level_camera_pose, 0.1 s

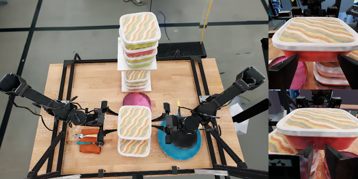R 88 743 131, -96 29 3, 2 -3 100, 17. L -79 740 136, 96 28 -3, -4 3 -100, 65. Camera 968, 0 92 38, 100 0 0
R522686283404529503502497600017 L480685284596528497496503400065

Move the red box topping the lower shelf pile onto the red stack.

R522685279404528504504499600017 L481684281596528497496503400066
